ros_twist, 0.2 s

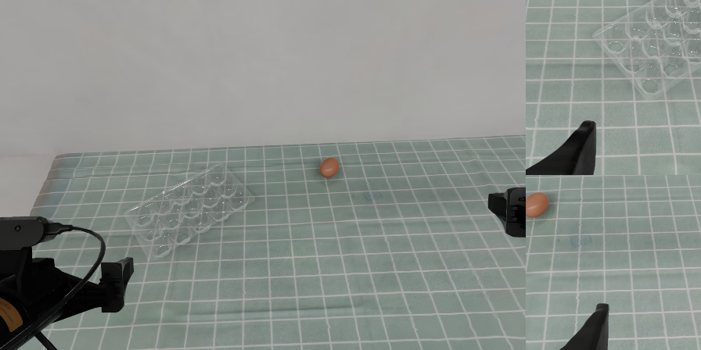R 257 -288 244, 74 -2 -67, -1 -100 2, 100. L 201 286 199, 73 -3 -68, -3 -100 2, 100. Camera 7 46 581, 67 3 -74, 0 -100 -4

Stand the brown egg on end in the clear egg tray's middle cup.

right_twist: {linear: {x: 0.251, y: 0.084, z: -0.006}, angular: {x: 0.12, y: 0.41, z: -0.42}}
right_gripper: {position: 0.100}
left_twist: {linear: {x: 0.138, y: -0.041, z: 0.012}, angular: {x: 0.58, y: 0.62, z: -0.28}}
left_gripper: {position: 0.100}
